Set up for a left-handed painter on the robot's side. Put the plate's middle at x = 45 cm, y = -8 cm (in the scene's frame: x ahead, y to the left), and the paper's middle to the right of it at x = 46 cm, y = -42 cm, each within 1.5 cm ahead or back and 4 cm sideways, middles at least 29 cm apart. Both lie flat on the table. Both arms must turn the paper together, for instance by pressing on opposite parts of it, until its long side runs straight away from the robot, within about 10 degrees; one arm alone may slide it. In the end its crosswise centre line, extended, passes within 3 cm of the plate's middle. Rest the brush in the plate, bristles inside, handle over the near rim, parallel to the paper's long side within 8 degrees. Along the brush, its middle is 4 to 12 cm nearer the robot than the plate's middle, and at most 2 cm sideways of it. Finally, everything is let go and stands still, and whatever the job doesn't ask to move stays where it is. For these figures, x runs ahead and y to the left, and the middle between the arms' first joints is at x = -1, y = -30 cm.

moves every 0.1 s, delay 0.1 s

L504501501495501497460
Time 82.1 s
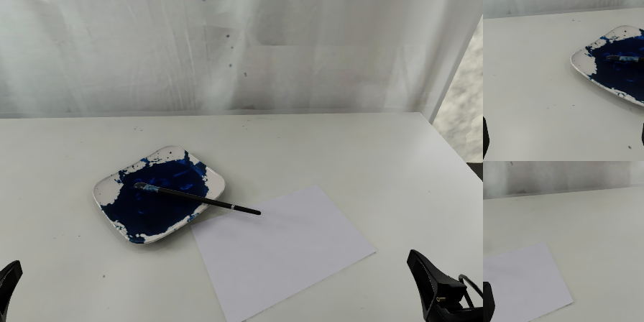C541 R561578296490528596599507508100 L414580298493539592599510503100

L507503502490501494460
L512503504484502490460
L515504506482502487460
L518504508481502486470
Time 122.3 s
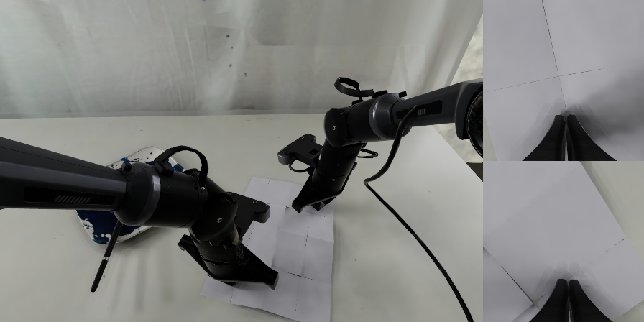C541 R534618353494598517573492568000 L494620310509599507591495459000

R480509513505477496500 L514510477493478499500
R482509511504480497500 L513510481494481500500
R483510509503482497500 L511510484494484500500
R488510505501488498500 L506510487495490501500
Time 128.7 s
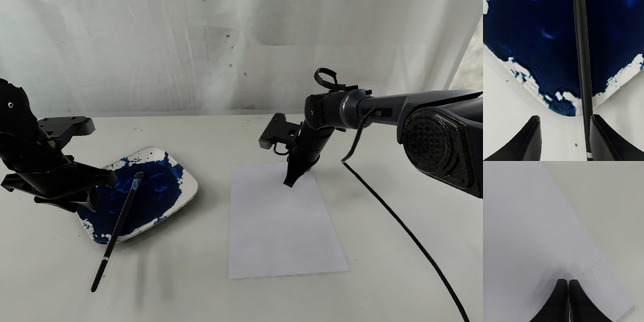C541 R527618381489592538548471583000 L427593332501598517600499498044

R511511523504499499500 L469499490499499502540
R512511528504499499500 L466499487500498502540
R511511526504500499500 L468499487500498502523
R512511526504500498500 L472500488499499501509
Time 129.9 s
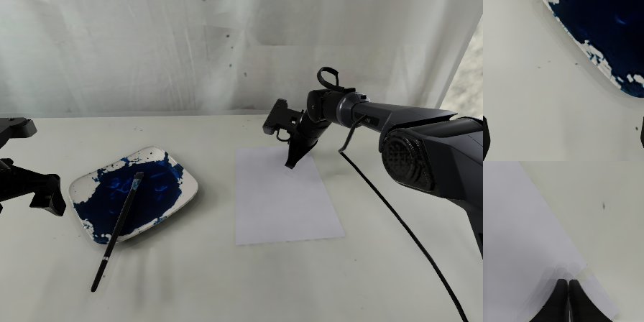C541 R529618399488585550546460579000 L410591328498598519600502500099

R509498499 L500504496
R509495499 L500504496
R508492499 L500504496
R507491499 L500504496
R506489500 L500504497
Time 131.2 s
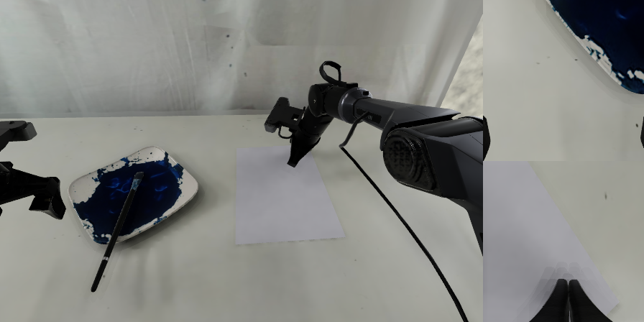C541 R531616397489588546546463581000 L410591327498598518600502500099

R504484504
R504485504
R504485504
R504485504
R504485504
R504485504
R504487503
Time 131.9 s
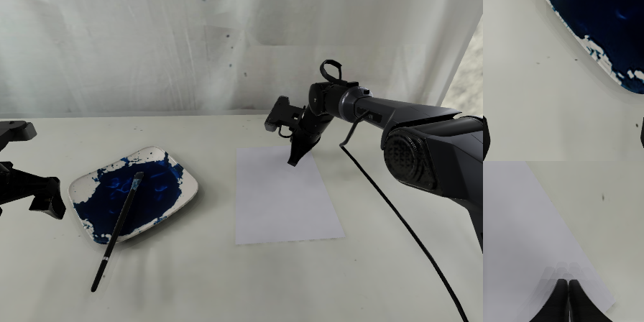C541 R531615398489587547546462581000 L410591327498598518600502500099

R503491502
R502496501
hold
hold
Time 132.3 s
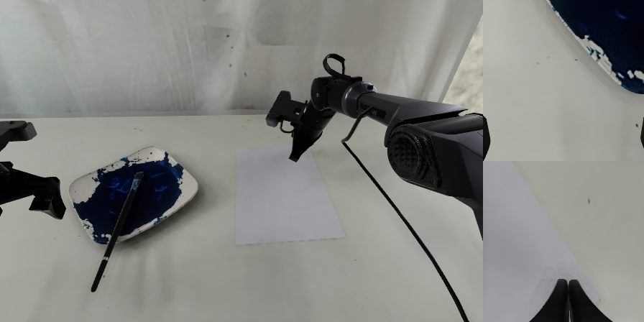C541 R531613398489587549546461580000 L410591327498598518600502500099

hold
R501494500
R501487500
R506480497499503501500
R512475494498506503500
R522477487497511505500
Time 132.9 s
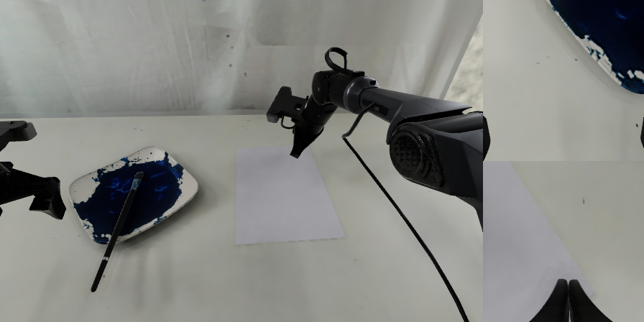C541 R533607398489587548546462580000 L410591327498598518600502500099

R531482481495515507500
R526492482495514507500
R526497478494515508500
R525497474493516509500
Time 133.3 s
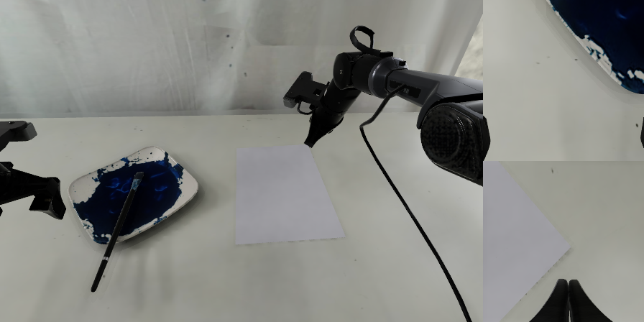C541 R543601393492588546559466574000 L410591327498598518600502500099

R519497478495514508500
R521495477496515508500
R522496473495516508500
R518498476496514508500
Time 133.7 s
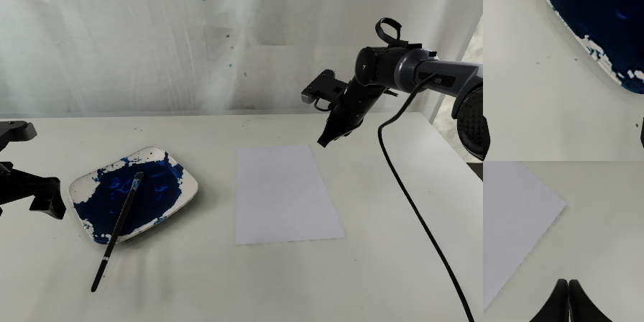C541 R551598385493590543571474565000 L410591327498598518600502500099

R519497474496515508500
R520497471496517509500
R517498475496515508500
R517498473497516508500
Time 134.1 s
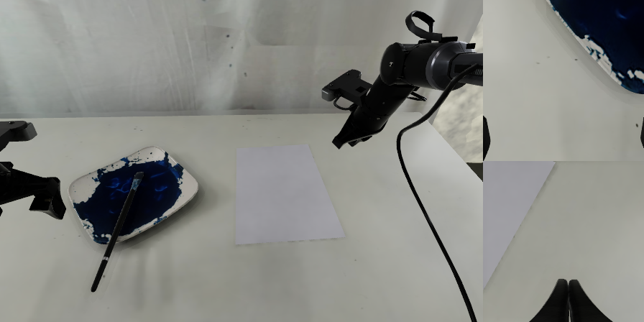C541 R558596376494592540582482554000 L410591327498598518600502500099

R518499469496516508500
R514501471497514507500
R514501470497515508540
R513502470497516508540
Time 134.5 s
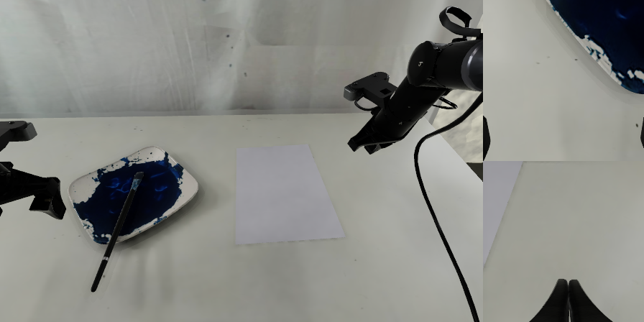C541 R564594367495593537590488542010 L410591327498598518600502500099

R512502471497515507540
R510503474497514506540
R507503478498511506540
R505504482498510505540
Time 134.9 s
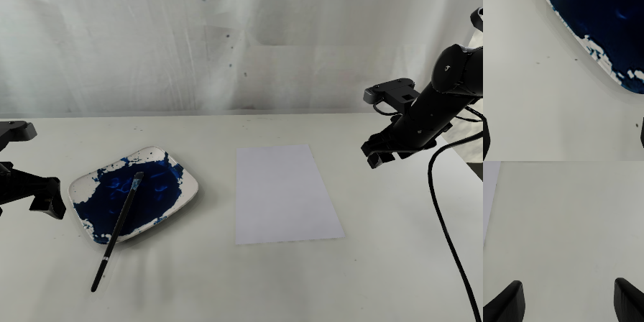C541 R569594358495594535595494529075 L410591327498598518600502500099

R503504485498508505524
R502504488499507504510
R501504492499505503500
R500504493499505503500
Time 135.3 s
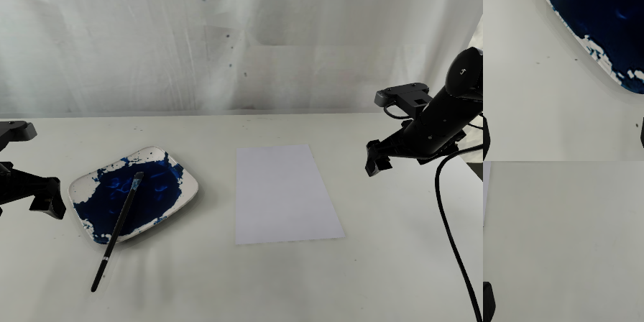C541 R570594354495594534597497524099 L410591327498598518600502500099

R500504492499505503500
R501504490499506503500
R501504490499506504500
R500504493499505503500
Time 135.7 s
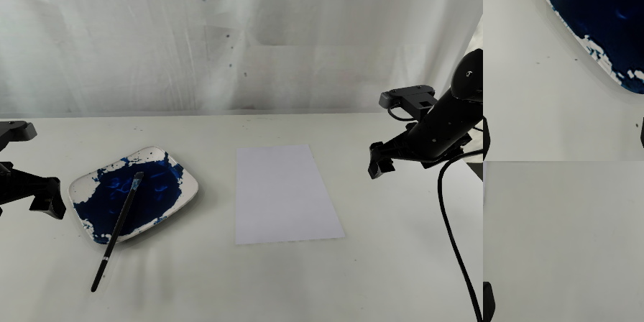C541 R571593351495594534598498520099 L410591327498598518600502500099

R499504496500504503500
R498504498500503502500
R498504498
R498504499
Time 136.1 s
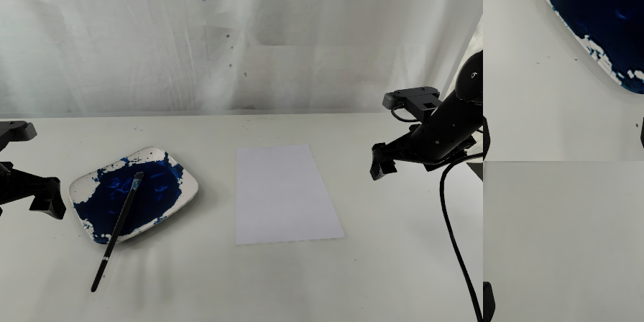C541 R571593351495594534598499518099 L410591327498598518600502500099

R498504499
R498504499
R498504499
R498504499
R498504499
R498503499
R499501500
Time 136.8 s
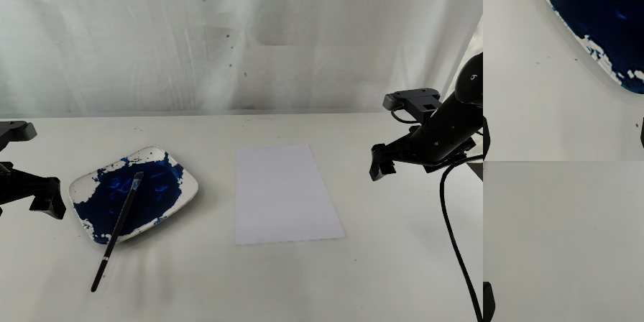C541 R571594350494594534599500517099 L410591327498598518600502500099

hold
hold
hold
hold
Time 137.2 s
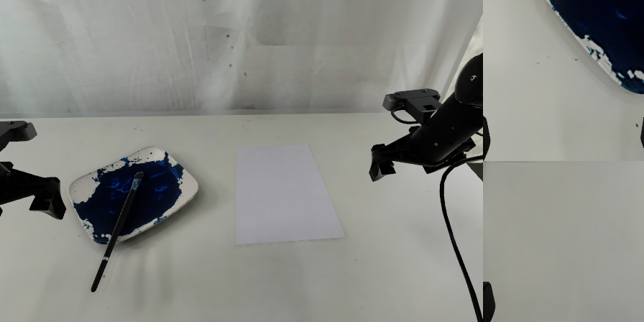C541 R571594350494594534599500517099 L410591327498598518600502500099

hold
hold
hold
hold
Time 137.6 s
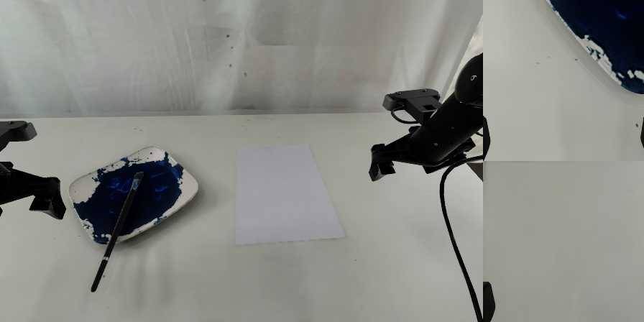C541 R571594350494594534599500517099 L410591327498598518600502500099

hold
hold
hold
hold
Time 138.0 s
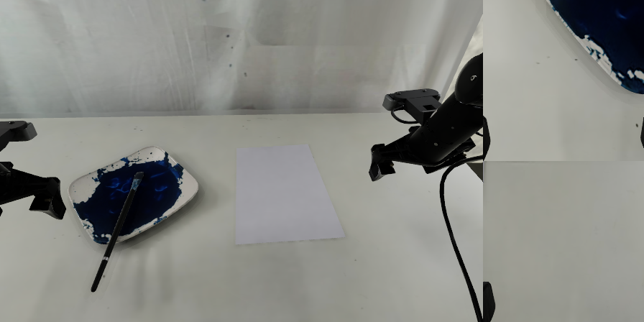C541 R571594350494594534599500517099 L410591327498598518600502500099

done
